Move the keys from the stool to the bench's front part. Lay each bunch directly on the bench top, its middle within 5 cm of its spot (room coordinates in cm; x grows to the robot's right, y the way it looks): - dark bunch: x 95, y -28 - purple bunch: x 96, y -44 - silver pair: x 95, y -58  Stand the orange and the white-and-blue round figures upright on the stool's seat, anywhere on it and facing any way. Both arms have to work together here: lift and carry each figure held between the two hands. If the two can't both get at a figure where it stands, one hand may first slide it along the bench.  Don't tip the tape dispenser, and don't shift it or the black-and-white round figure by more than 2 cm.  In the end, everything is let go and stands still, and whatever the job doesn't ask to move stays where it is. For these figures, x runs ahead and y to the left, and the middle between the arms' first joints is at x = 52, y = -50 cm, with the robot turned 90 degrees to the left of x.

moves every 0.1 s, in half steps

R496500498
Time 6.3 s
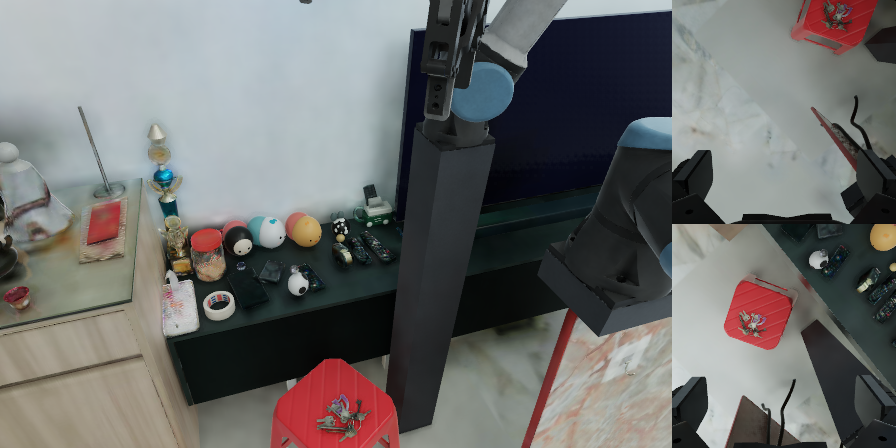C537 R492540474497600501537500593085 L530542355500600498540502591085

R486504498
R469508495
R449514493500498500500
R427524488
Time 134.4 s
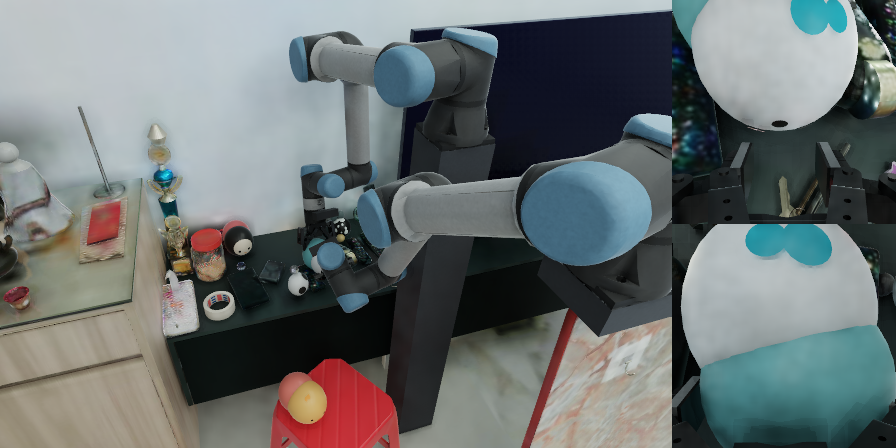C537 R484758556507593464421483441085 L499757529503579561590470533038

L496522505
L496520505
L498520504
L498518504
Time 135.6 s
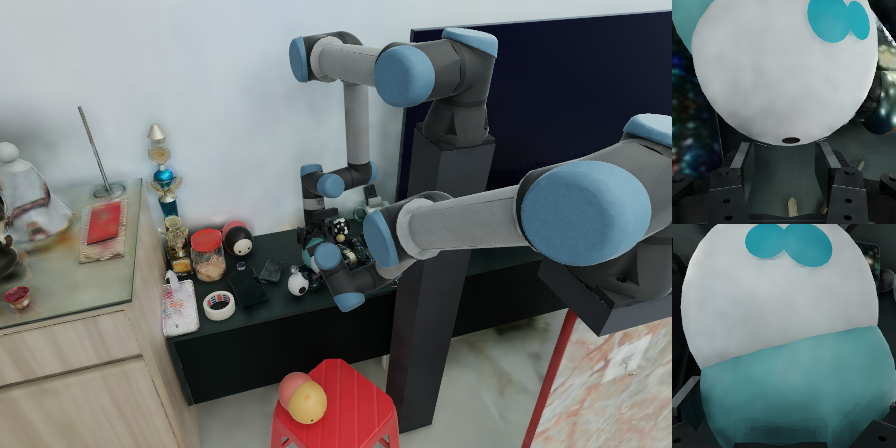C537 R484758557507593465421484441085 L497761532504579561590470533038

R507500488 L498494506
R511502485 L497492507
R512500483 L496490509
R512500481 L495488511
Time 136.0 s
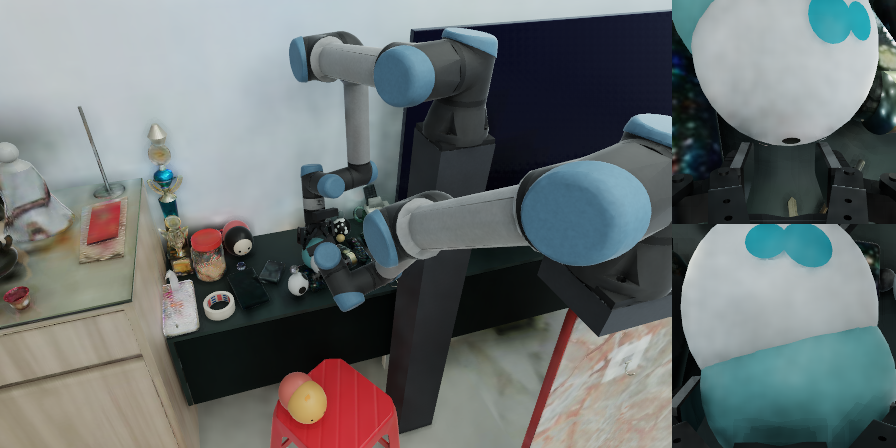C537 R484757557506594465421484441085 L497761532504579561590470533038

R512496481 L495482511
R512494481 L493478512
R512486481 L492468514
R512478481 L491458516
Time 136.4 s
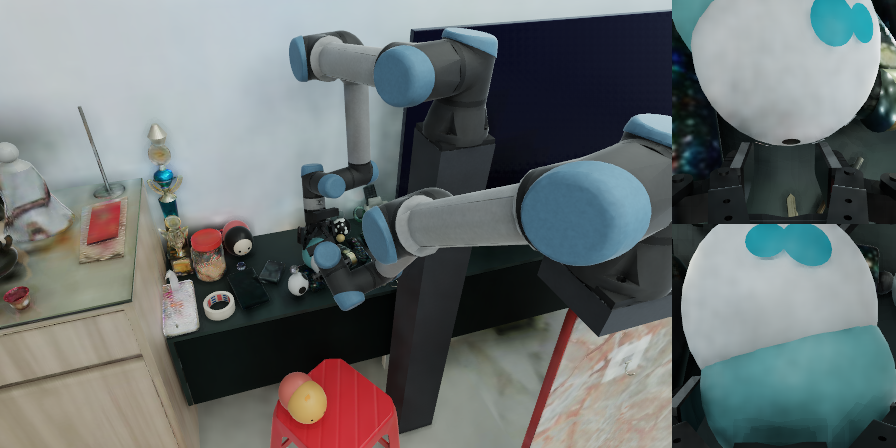C537 R484757556506594466421484441085 L497760532504580560589470533038

R512462483 L491442516
R512448483 L491428516
R511438485 L491418516
R511430485 L491410516
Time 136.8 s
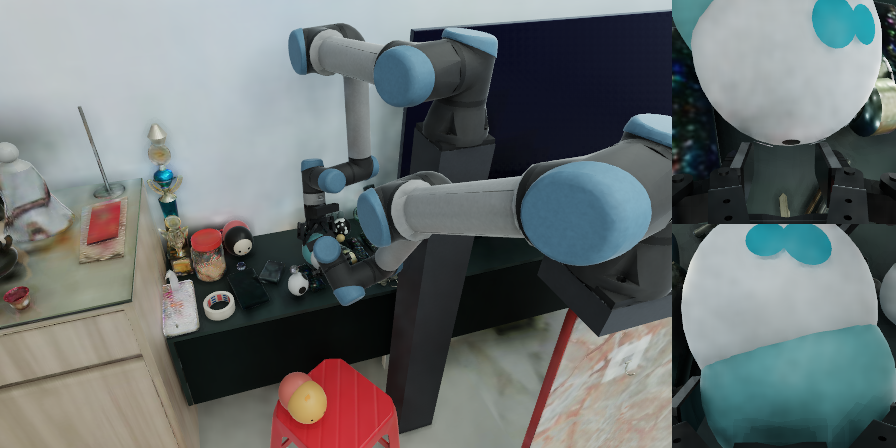C537 R484751556506594466421484441085 L497755532505580560589470534038

R511446485 L491424516
R511462485 L491440516
R511478485 L491456516
R509490484 L490468518505500504500
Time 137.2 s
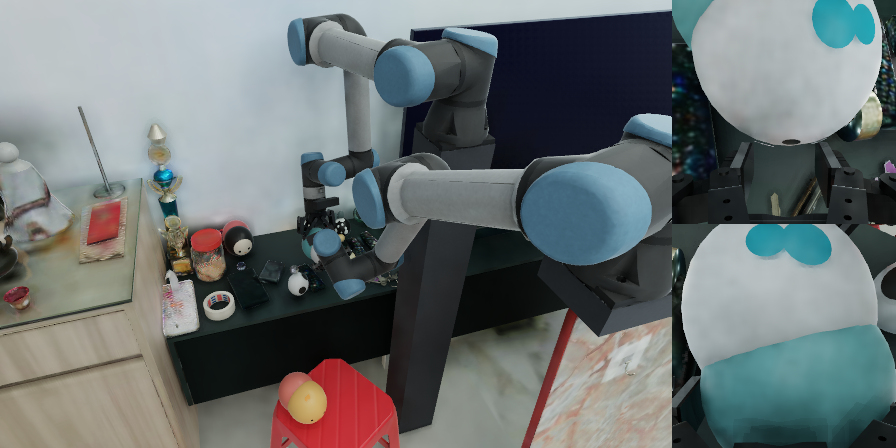C537 R485746556506594466421484441085 L498750532505580560589470534038

R508496486 L490474518505500504500
R508498486 L490476518505500504500
R508500486 L490478518
R508500486 L490478518
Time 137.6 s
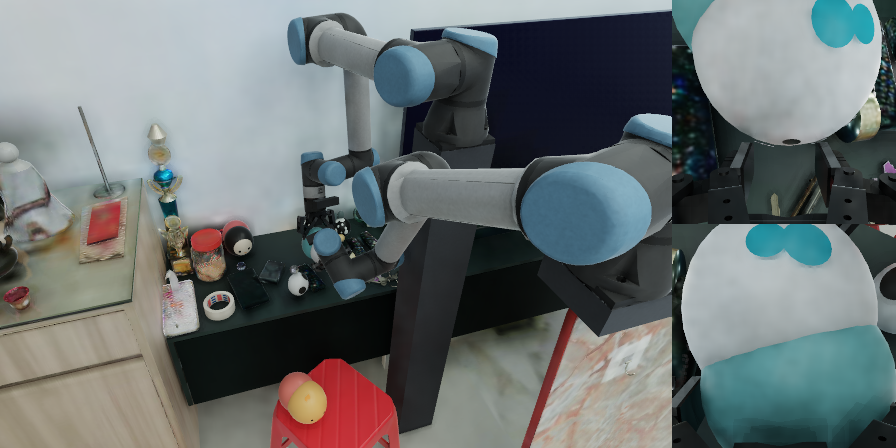C537 R485745556506594466421484441085 L498749532504580560589470534038

R509500474 L491480507
R510500463 L490480493505500504500
R510500452 L488480482505500504500
R509500445496502498500 L488480473506500502500
R509502439 L488482468506502502500
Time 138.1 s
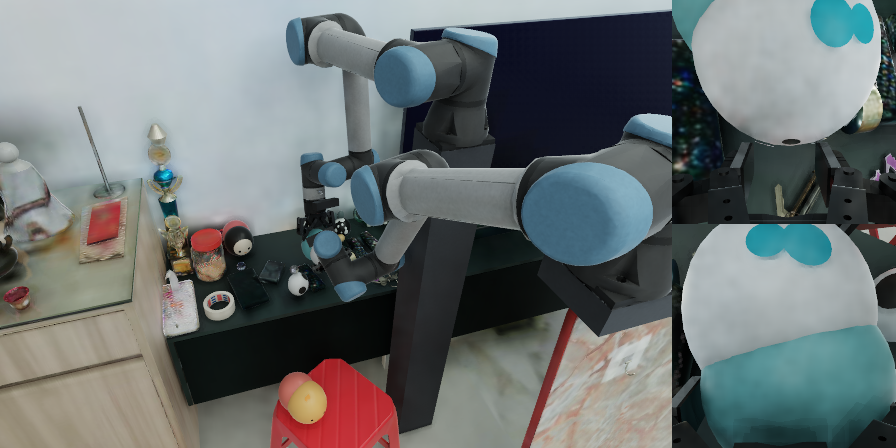C537 R484745553506594466421484441085 L497749529504580560590470533038

R508502436 L489482465506502502500
R508502436 L489484465507502503500
R509502443496502498500 L489484471507502503500
R510504441 L491486470507502503500
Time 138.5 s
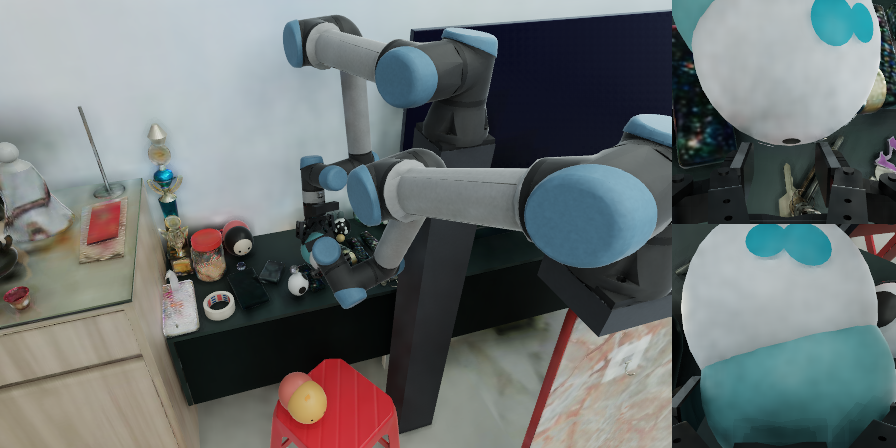C537 R484745548506594466421483442085 L497749523504579561590470532038

R512506442497504497500 L491486470506502502500
R513506440 L493488466506502502500
R514508438 L492488464506502502500
R513508436 L492490464507502503500
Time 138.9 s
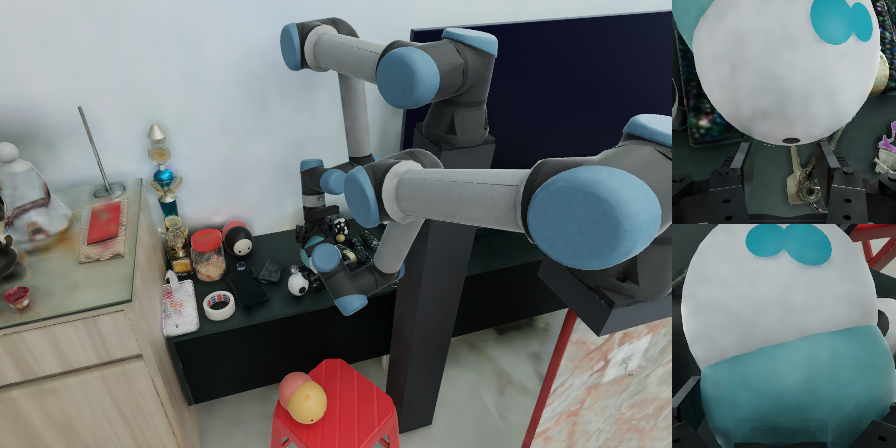C537 R485746543506594466420484443085 L497749518504578562590470531038

R513508436496504498500 L492490464507502505500
R513508436 L493490462507502505500
R515506441 L492490468505502504500
R515508441 L494492469506502502500
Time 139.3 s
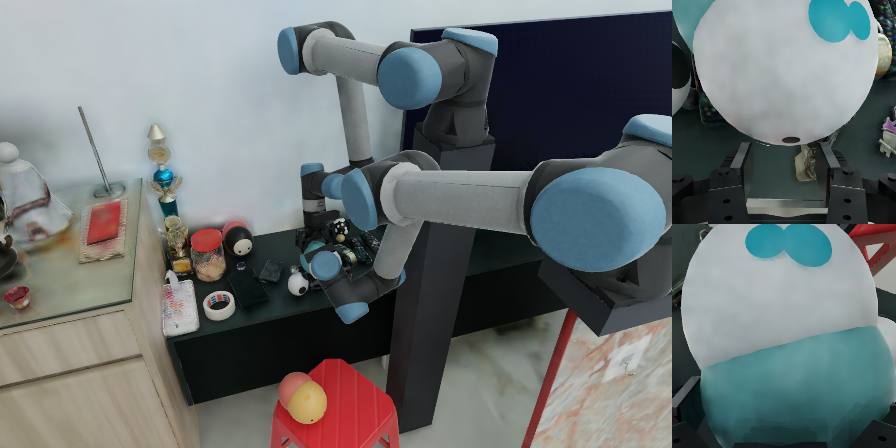C537 R485746537505594466419484444085 L497750512504578563591471530038

R515508441 L494494469506502502500
R515508439494502498500 L495494467506502502500
R518510438494502498500 L496496463507502503500
R520510434495504496500 L497498462507502503500
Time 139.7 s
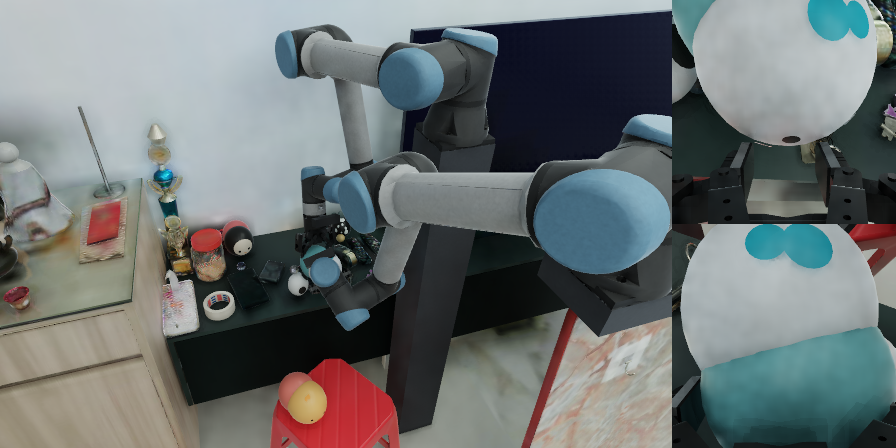C537 R485747533504594466419483444085 L497750508505577564591470529038

R520512433495504496500 L498500460507502503500
R521512431495504496500 L499500458506502502500
R520510439 L498500464506502502500
R523510438 L500500465
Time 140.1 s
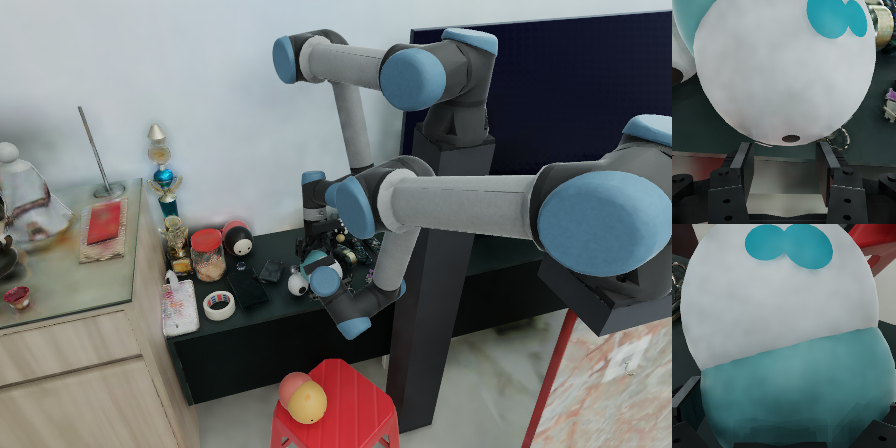C537 R485748527504594466418484446085 L497751502505576565591470528038

R523512438 L500502465506502502500
R523512436 L501504463506502502500
R524514434494502498500 L500504461506502502500
R524514434 L500504459506502502500
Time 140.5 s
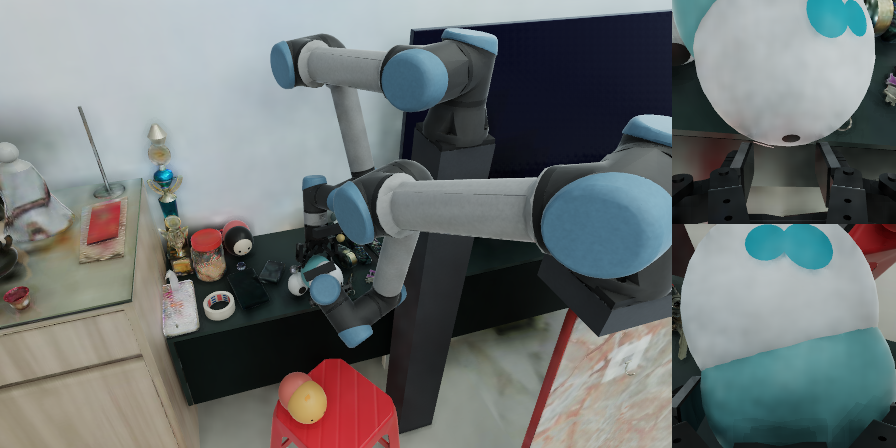C537 R486749522503594466417483446085 L498752497505575566591470527038

R525514432495504496500 L500506459505500504500
R525514432495504496500 L501506457505500504500
R524512440 L500504465505500504500
R524512439 L502504466506502502500
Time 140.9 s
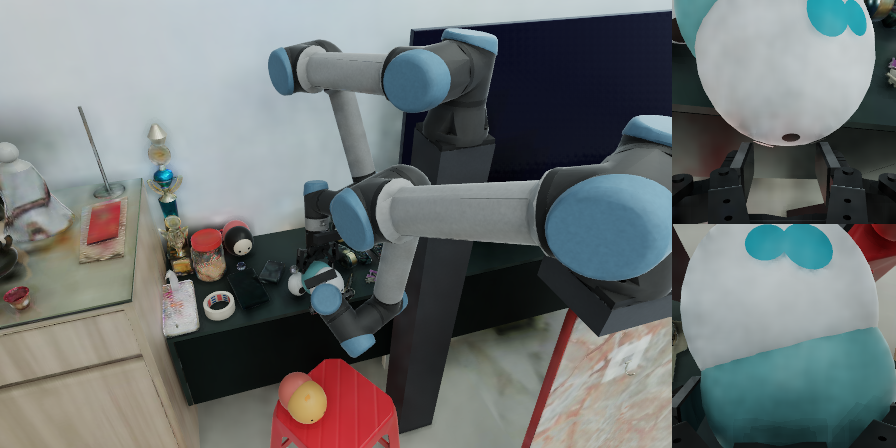C537 R487751517503594466417483447085 L498754492505574567592470527038

R524512439 L502506466
R525514437 L503506462
R526516435 L504508460
R526516435 L502508460506502502500
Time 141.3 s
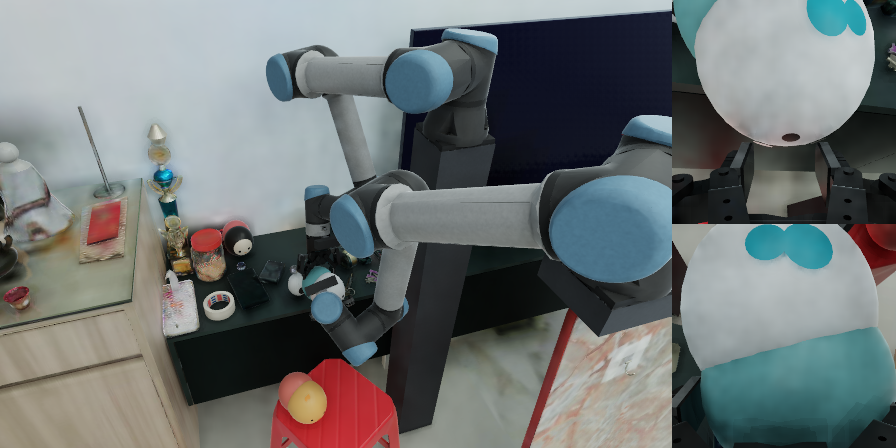C537 R488752512503594466416483448085 L499755487505574567592470526038

R526516435497502497500 L502508460
R526516435 L502508460505502504500
R525514441 L502506466
R525516441 L502508466
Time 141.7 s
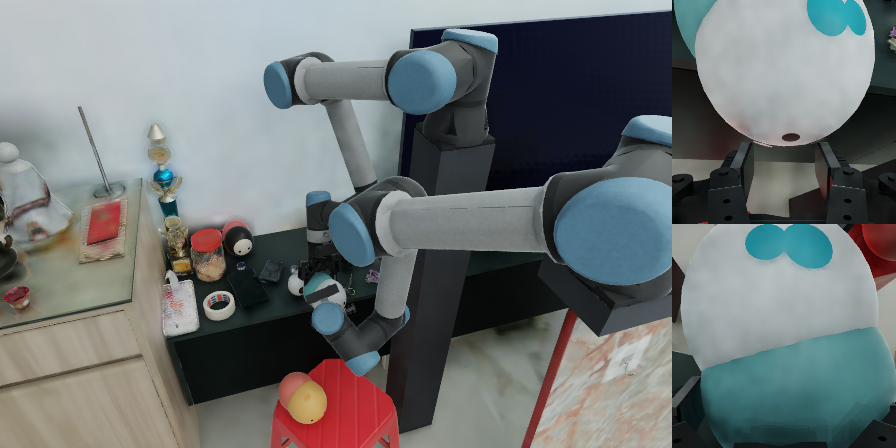C537 R489754507502594466416483448085 L500757481505573568592470525038

R525516441 L504508467
R525518441494500498500 L504510465
R526520439494500498500 L503510462
R526520439494500498500 L503510462
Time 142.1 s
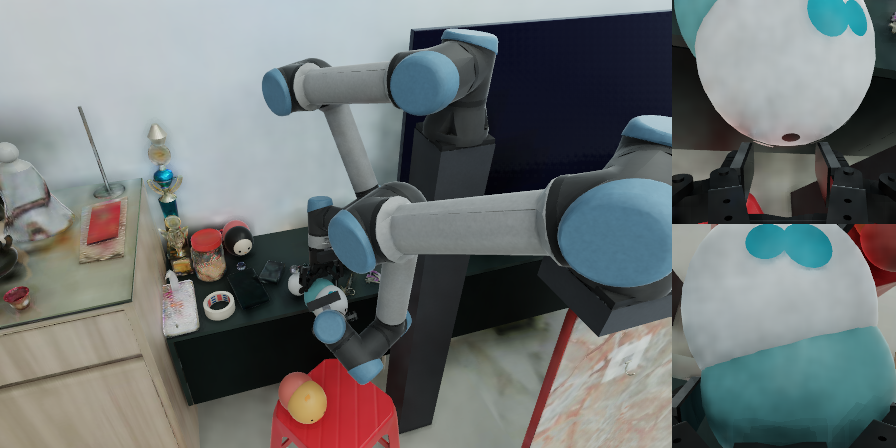C537 R490756502502594466416483449085 L501759476505573568592470525038

R527520438495500496500 L503510462
R527520438 L503510462
R524518445 L503508468
R524520445 L503510468
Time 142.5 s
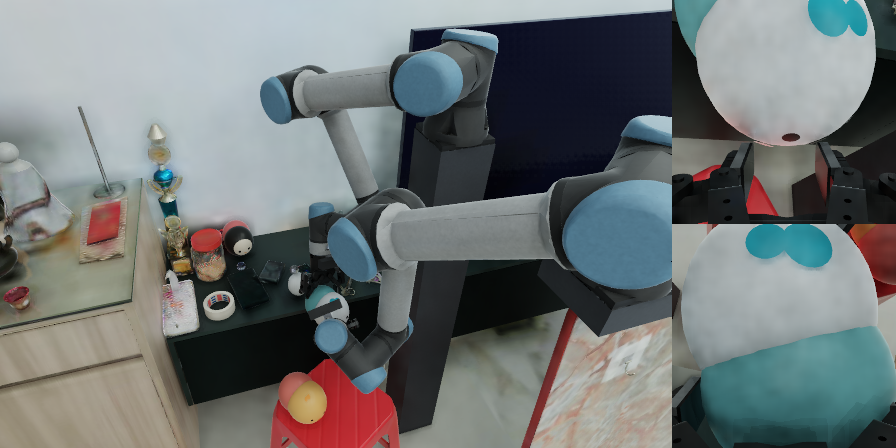C537 R491758497502594466416483449085 L502762471505573568592470525038

R526520446 L503510468
R526522444 L504512467
R527522442 L504514465
R527524442 L504514465
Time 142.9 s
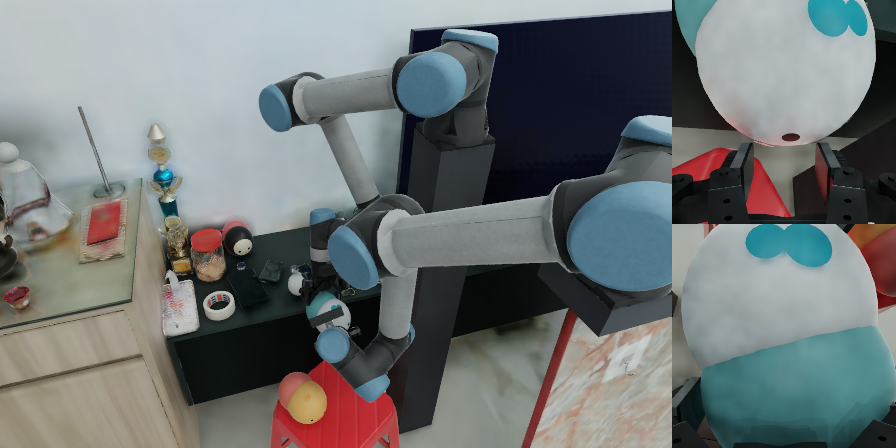C537 R492760492502594465416483449085 L503764466505573568592470525038

R525524441 L504514465
R525524441 L503514464
R524520449 L502512470
R524522449 L501512472
